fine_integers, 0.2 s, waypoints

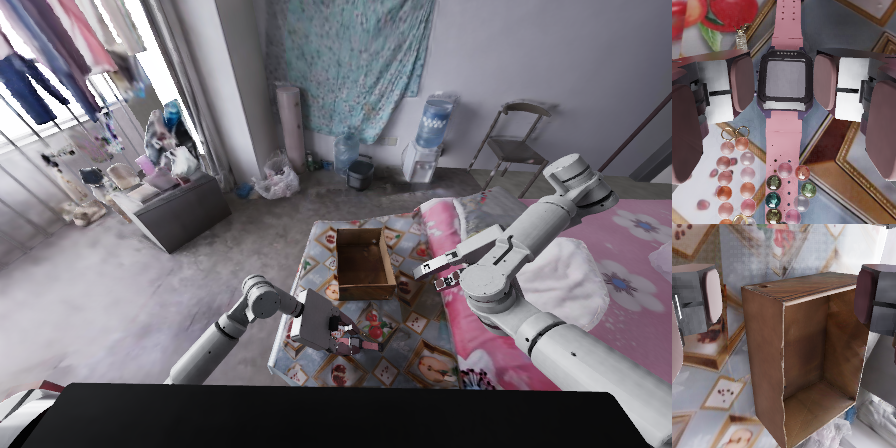R 460 -311 231, 2 60 -80, 2 80 60, 101. L 332 -68 24, -5 -65 -76, -100 8 0, 52. Base. Camera 60 1 894, 71 1 -70, 1 -100 0
45991,-31087,23147,482,29649,9916,10100,33170,-6760,2441,17267,-18728,6400,5250,0,0,0

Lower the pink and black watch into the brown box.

46041,-31074,23220,457,29660,9881,10063,33245,-6982,2246,17277,-18584,6406,4781,-1,0,-1
